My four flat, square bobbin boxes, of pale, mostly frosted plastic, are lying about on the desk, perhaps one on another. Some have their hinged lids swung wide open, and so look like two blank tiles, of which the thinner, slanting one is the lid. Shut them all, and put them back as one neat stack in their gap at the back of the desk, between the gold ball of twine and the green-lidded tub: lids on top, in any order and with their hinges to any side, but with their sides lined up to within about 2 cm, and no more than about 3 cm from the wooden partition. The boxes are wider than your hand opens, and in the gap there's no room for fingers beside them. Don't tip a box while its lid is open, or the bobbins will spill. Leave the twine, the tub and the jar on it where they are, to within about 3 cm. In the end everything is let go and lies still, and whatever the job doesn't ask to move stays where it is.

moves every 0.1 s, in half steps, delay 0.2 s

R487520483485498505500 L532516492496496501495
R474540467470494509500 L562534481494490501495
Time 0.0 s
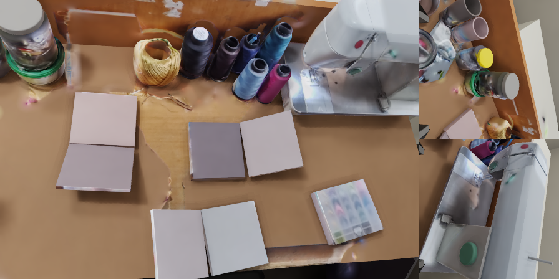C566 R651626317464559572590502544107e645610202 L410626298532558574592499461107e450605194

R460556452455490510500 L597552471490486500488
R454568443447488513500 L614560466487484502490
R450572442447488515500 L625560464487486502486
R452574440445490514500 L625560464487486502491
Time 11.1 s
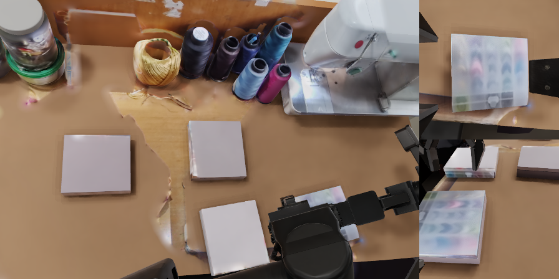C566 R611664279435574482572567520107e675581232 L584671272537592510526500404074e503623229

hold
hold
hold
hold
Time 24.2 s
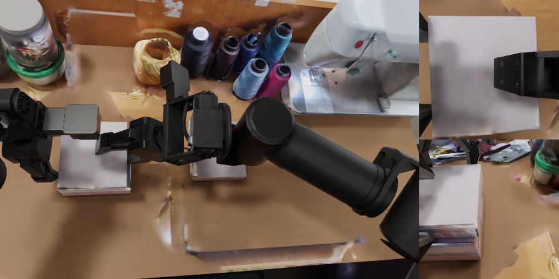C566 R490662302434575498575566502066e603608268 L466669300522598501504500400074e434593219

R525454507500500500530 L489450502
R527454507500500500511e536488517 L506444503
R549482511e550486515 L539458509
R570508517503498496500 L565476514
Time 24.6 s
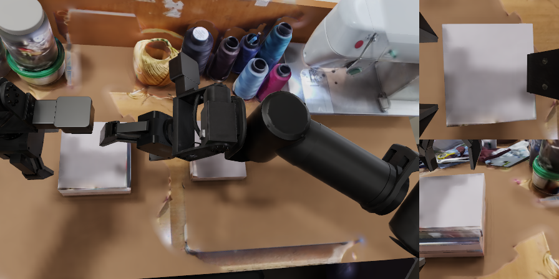C566 R494654302434575497575566501105e608608269 L464662300522598500504499400074e433590219

R602528521501496492500 L603488517500500498500
R617528525501496494500 L620490522
R628528532501498494500 L632498522501500496500
R629528530501498492500 L630506524
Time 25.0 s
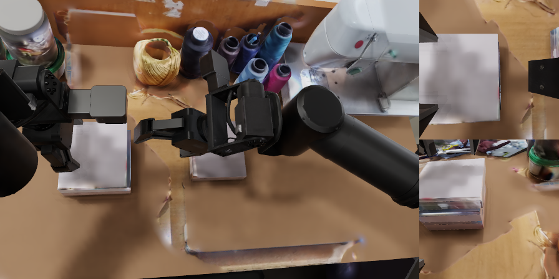C566 R511656304436577496577564504106e620605270 L478657303521598500506499400074e437595224

R625528529501498492500e568484484 L630520522501500496500
R623528530501498494500e560484484 L624532521
R597524524 L615546517
R576520520501500494500 L607556517500500498500
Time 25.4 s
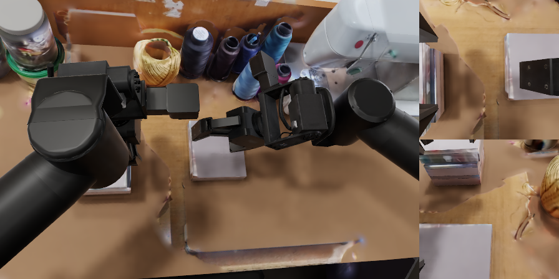C566 R536661310439579495579561507106e636601269 L504660308523597501507500400074e451606235

R537510509 L577552512
R515504507 L554542506
L524522504
L510506500
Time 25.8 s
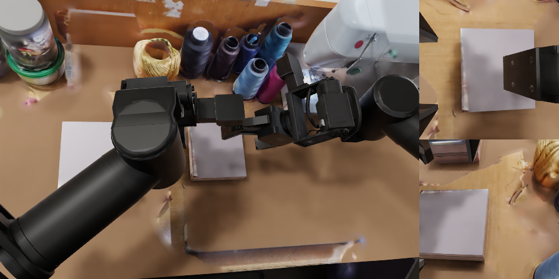C566 R549665313441581495581559507106e642599267 L523670311524597502507500400074e464612241

hold
hold
R499534504 L503532505500498500500
R499568504 L505564505
R499566496498500500491 L511562496
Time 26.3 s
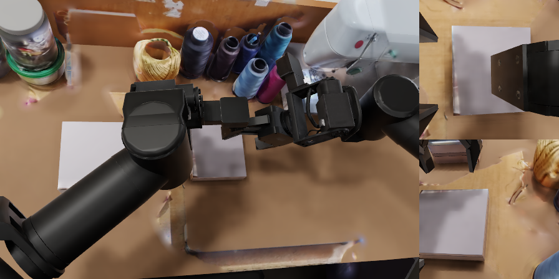C566 R549666313441581495581559507106e641599267 L525673311524597502507500400074e467613242

R497548493498502500491 L515544497
R496524497498502500482 L514522501
R495510495498500500486 L511508498
R494502497500500500479 L508502499
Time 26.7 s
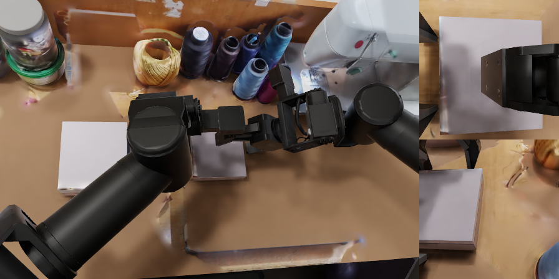C566 R549676314441581496581559507097e638601267 L526683312524597502508500400074e471615241

R494502497500500500485 L508500499
R492500497500498502482 L508498499
R489498494498498502487 L510498500
R481478492497500504491 L507478497
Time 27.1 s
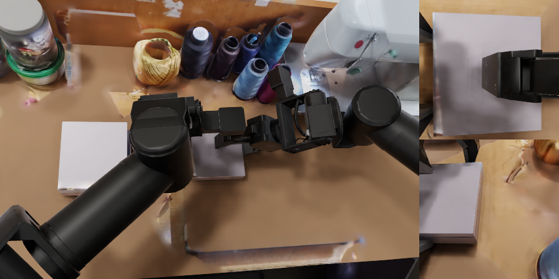C566 R549677314442582496581558506075e638601267 L527684312523597502509500400074e472615241

R472456489499498504495 L503458496
R446426486 L479430494
R424408482499498506500 L455412490
R402406480501498508500e461518501 L433414486
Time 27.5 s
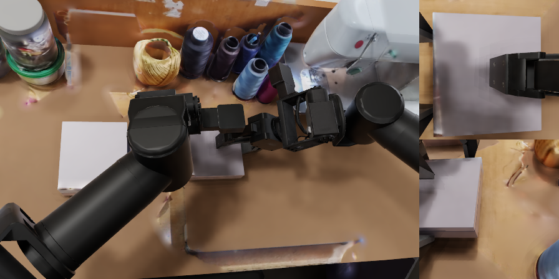C566 R548673313444583496582556506066e637601268 L524679311522597501509499400074e468614241

R390414478501498506500e447524502 L424422482
R381426472499498508500 L413438476
R376434469501498508500 L409446475
R372446467501496506500 L405458473
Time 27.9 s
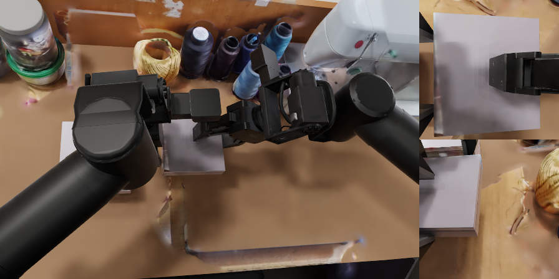C566 R532658311444583496583556505066e630604268 L508663308522597502509500400074e454608236

R370454466499496506500 L401466472
R368468466499496506500 L399480472
R368478466499496506500 L399492472
R392492468499498506500 L423508474
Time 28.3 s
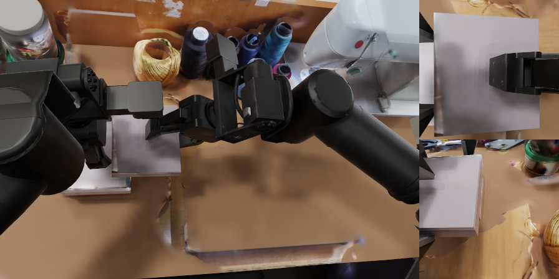C566 R509650306444582496582557506066e615606271 L485655304522597502509500400074e440598226

R413502474499498506500 L445518478
R449498480499496506500e470488511 L481514484
R472488487499496506500e490490510 L506504491
R485486491 L517500497
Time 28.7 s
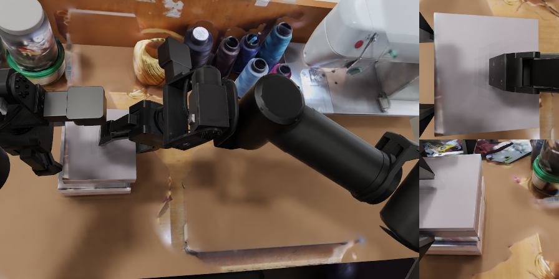C566 R492651303443582496582557506066e601605272 L468656300522598502509500400074e432590218

R485488491 L517500495
R485488491 L517500495
R485488491 L517500497
R485488491 L517500497
R485488491 L517500495
R485486491 L517500495
R485488491 L517500497
R485488491 L517500497
R485488491 L517500495
R485488491 L517500495
R478502488499500504500 L511516494501502494500
R472516487 L505530493501504494500
R475518483 L506532489497504495500
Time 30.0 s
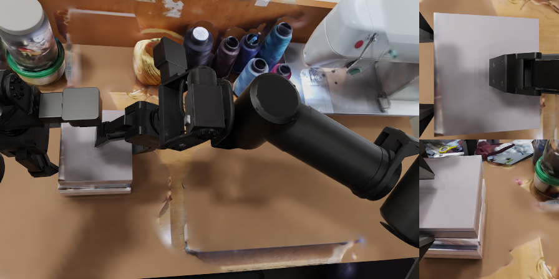C566 R491652303443582496582557506066e600604273 L467657300522598503509501400074e432590218

R482512487 L514526492
R495506495500500502500e507488516 L507514495498502498500
R504504501e514484521 L496502497500500500500
R514488501502498498540 L490480498
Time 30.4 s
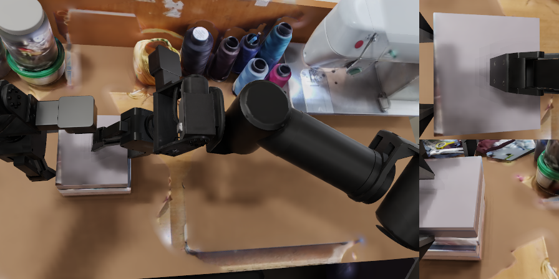C566 R489656302443582496582557505066e599605272 L465662299522597502509500400074e432590217

R520472502500500498540 L482460497
R520452502500500500530 L487448492501508504500
R524446504500500500511 L499446482503516505500
R546458506 L517462462507530507500
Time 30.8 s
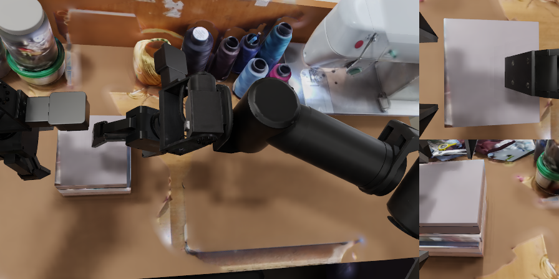C566 R492653302443582496582557506099e604603275 L463657299522598502508500400074e430586216

R568476508e570492507 L526480448510544512500
R594490509e592492498 L534494435510552514500
R608490510 L537496433511554516500
R612490510 L541504430509554516500
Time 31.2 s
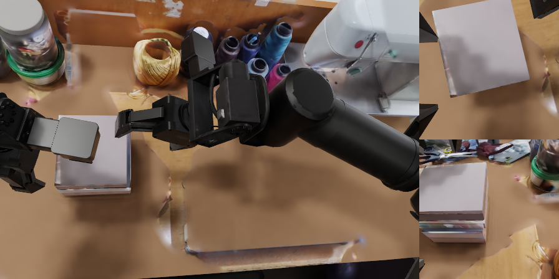C566 R504645303443582496582557506106e615601276 L467650291516599504482507402074e425575213

R608490510 L543510431509554516500e485424518
R582490507 L546520437510554514500
R560494505e547496478 L546528439508554514500e507542473
R527496499e521504486 L547546456508552512500e522596455
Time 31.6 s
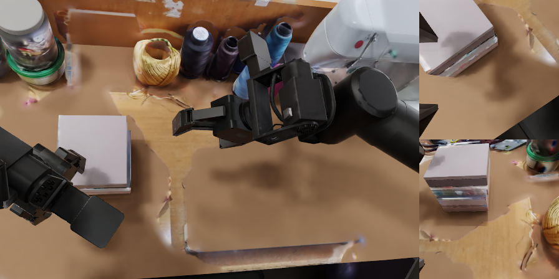C566 R526644305443582496582557506106e633599273 L474650279506599510445512418074e421561213

R508500499 L543556473510550512500
L535562498510550512500
L523564516510552514500
L512564533512550514500
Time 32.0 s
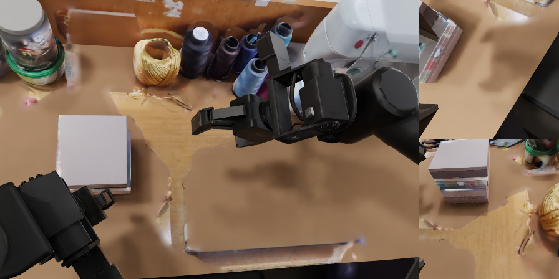C566 R531643305443582496582557506106e637598271 L483660272500599517415509447074e425575208

L509560540512550512500
L502546533508538510500
L501532527507526507500
L501516514504514503500
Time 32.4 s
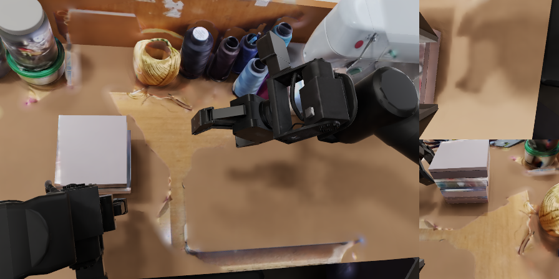C566 R531643305443582496582557506106e637598271 L485673278498597525402502482074e431588211

L504504503
hold
hold
hold
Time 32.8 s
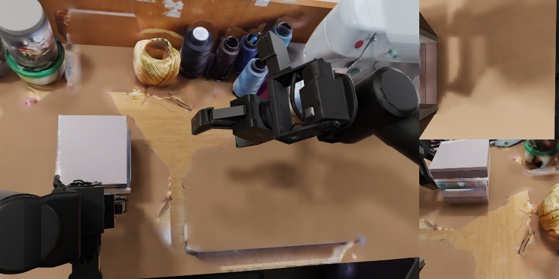C566 R531643305443582496582557506106e637598271 L485676280498596527400500491074e433591213

L501520506
L499542514498500500500
L499532516
L499512516
L498504524
L499502528
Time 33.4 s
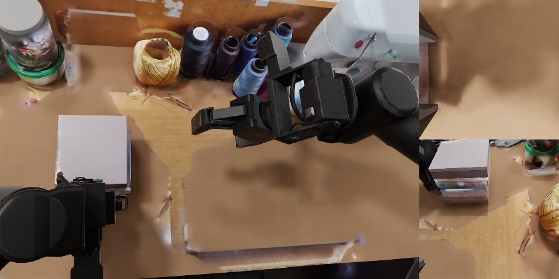C566 R531643305443582496582557506106e637598271 L484681283498596526400500491074e435594215

L497500540
L495498548502502500500
L494498556
L493498560
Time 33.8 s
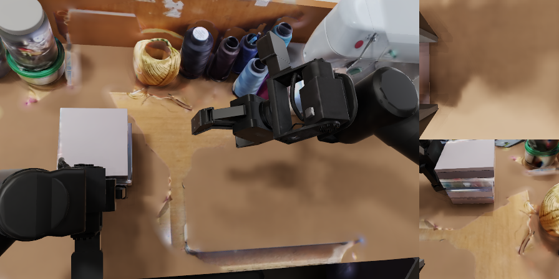C566 R531643305443582496582557506106e637598271 L484682289498596526400500492074e437596219

L495498562
L497498562
L496500564
L494500564
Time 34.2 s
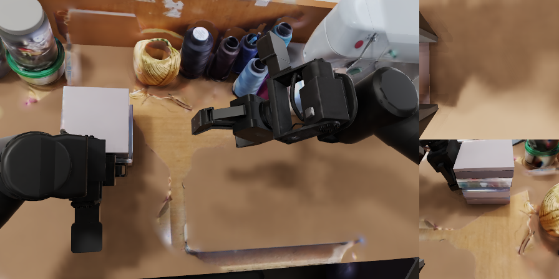C566 R531643305443582496582557506106e637598271 L483682300498596527400500493074e440599226

L500500500
L500500500500500500500
L498510489
L499502508
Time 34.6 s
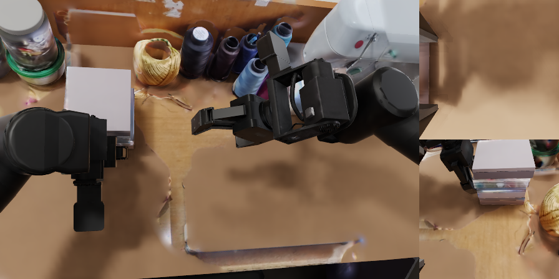C566 R531643305443582496582557506106e637598271 L483681305498596527400500493074e443600231

hold
hold
hold
hold
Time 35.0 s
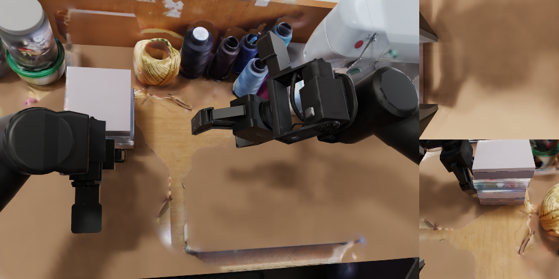C566 R531643305443582496582557506106e637598271 L482682305498597526400500493074e443600231

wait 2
L507500507502500500500
L514498515504500501500
L511498518
L504498521502498500500
L502498521502494500500
L502498523502490500500
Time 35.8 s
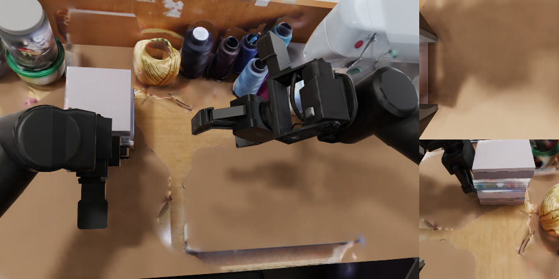C566 R531643305443582496582557506106e637598271 L485682308498596527400500494074e444601232

L501498516500494500500
L498496510
L497496504
hold
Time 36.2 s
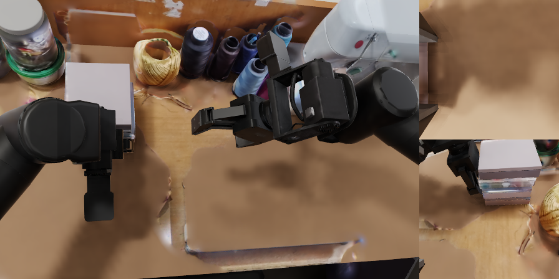C566 R531643305443582496582557506106e637598271 L485682311497596527400500490074e446602234

hold
L499498516502494500500
L500496533502490500500
L501496541500488500500
L498496542500490498500
